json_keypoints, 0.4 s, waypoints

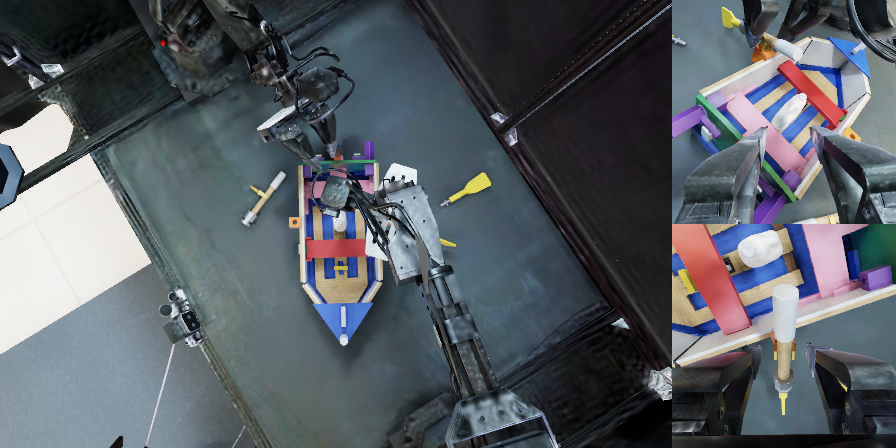R 114 -32 113, 1 2 -100, 76 65 2, 39. L 73 113 146, 2 -89 -45, -89 -22 39, 32. Camera -4 -55 863, 5 8 -100, 85 -52 0
{"right": {"points": [112.6, -34.6, 233.2, 91.8, -51.1, 112.6, 136.4, -13.1, 114.0]}, "left": {"points": [71.3, 220.2, 200.5, 50.3, 107.6, 156.4, 96.5, 118.9, 136.0]}}

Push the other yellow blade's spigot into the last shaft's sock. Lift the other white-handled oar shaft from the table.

{"right": {"points": [118.7, -37.3, 255.7, 96.6, -53.7, 135.2, 141.1, -14.2, 136.4]}, "left": {"points": [30.2, 217.5, 212.4, 17.2, 107.2, 160.0, 54.2, 129.1, 130.6]}}
